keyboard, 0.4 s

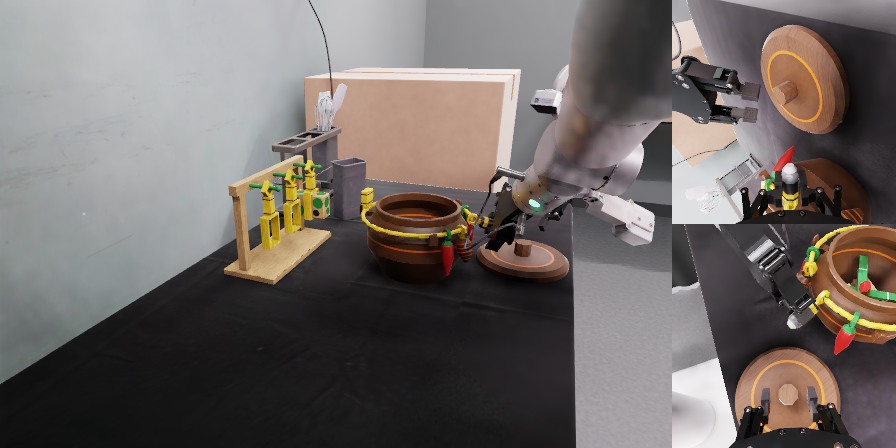R 319 285 743, -50 70 -51, -72 0 70, 39. L 238 272 682, -5 60 80, -29 75 -59, 17. Camera 364, -1 37 93, 100 2 0

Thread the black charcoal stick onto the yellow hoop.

L> d3 w14 q4 x17
